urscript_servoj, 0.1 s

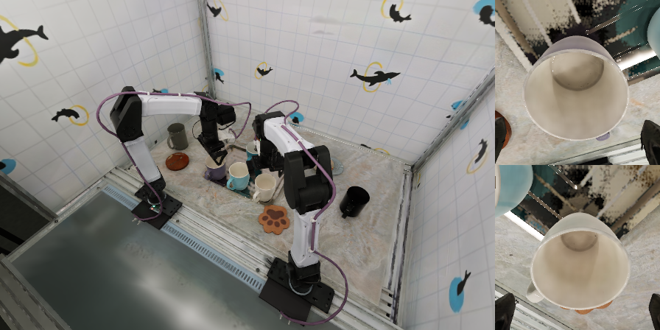R joints 46 107 94 -79 -1 3, 238 -58 138, -2 -3 -100, 68 -73 1, 96. L joints -27 90 70 -71 0 0, 238 188 121, -2 1 -100, -44 -90 0, 95. Camera -249 -264 783, 58 34 -74, 51 -86 0
servoj([0.8072, 1.8747, 1.6393, -1.3733, -0.0097, 0.0450]) # right
rq_move(0) # right
servoj([-0.4761, 1.5725, 1.2218, -1.2427, -0.0013, 0.0087]) # left
rq_move(1) # left

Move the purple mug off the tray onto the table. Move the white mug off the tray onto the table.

servoj([0.8084, 1.8796, 1.4867, -1.1908, -0.0144, 0.0511]) # right
servoj([-0.4784, 1.6080, 1.1085, -1.0798, -0.0008, 0.0100]) # left
rq_move(0) # left
